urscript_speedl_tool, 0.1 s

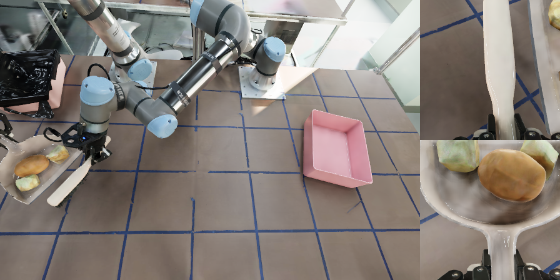R -647 652 328, 38 90 -20, -48 1 -88, 27. L -372 673 288, -36 89 -27, -86 -21 47, 23. Camera 820, 7 86 50, 100 -8 0

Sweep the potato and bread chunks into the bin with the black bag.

speedl(in_tool([-0.040, -0.100, -0.066, -0.22, -0.01, 0.45]), a=5) # right
rq_move(255) # right
speedl(in_tool([-0.009, -0.057, -0.011, 0.16, 0.03, -0.25]), a=5) # left
rq_move(254) # left
